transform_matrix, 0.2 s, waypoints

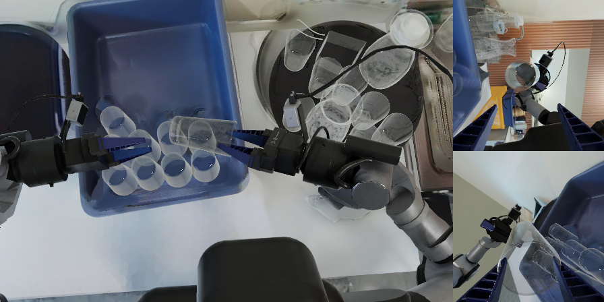R 359 -4 286, 39 92 -11, 56 -32 -76, 62. L 356 155 290, 16 -99 0, -1 0 100, 82. Camera 120 12 1269, 21 -1 -98, -7 -100 0
right matrix: 0.734 0.557 0.388 0.359 -0.238 -0.324 0.916 -0.004 0.636 -0.765 -0.105 0.286; gripper: 0.062
left matrix: 0.988 -0.008 0.156 0.356 0.156 0.002 -0.988 0.155 0.007 1.000 0.003 0.290; gripper: 0.082

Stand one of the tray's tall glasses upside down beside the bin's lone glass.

right matrix: 0.734 0.551 0.397 0.343 -0.305 -0.254 0.918 0.008 0.607 -0.795 -0.018 0.288; gripper: 0.021
left matrix: 0.987 -0.007 0.157 0.356 0.157 0.003 -0.988 0.156 0.007 1.000 0.004 0.290; gripper: 0.081
